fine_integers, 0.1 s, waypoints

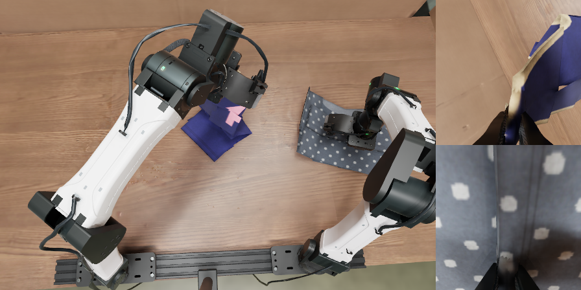R 314 -427 25, -6 -15 -99, 94 -34 0, 12. L 407 -48 295, 57 -33 -75, -61 44 -66, 12. Camera 68 -11 828, 30 -2 -95, -5 -100 0
31395,-42726,2499,24909,17484,-2101,1162,40733,-4788,29501,-12208,23285,-8418,1183

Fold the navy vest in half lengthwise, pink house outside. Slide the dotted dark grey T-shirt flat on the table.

31373,-42701,2487,24847,17497,-2133,0,40242,-4564,31154,-12195,23021,-8964,0
